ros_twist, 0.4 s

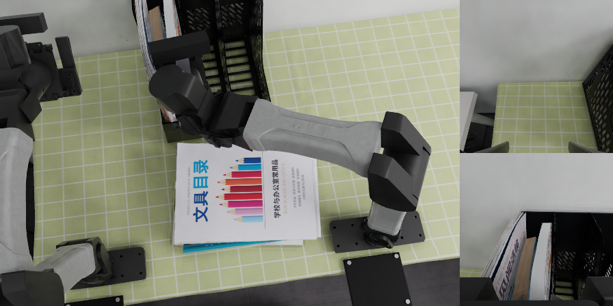R 344 78 242, 95 16 -28, 15 -99 -5, 32. L 333 308 241, 74 2 -68, 1 -100 -2, 74. Camera -87 31 978, 31 -4 -95, -13 -99 0

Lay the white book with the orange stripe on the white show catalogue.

right_twist: {linear: {x: 0.001, y: -0.001, z: 0.001}, angular: {x: 0.00, y: 0.00, z: 0.00}}
right_gripper: {position: 0.031}
left_twist: {linear: {x: 0.000, y: 0.000, z: 0.000}, angular: {x: 0.00, y: 0.00, z: 0.00}}
left_gripper: {position: 0.074}
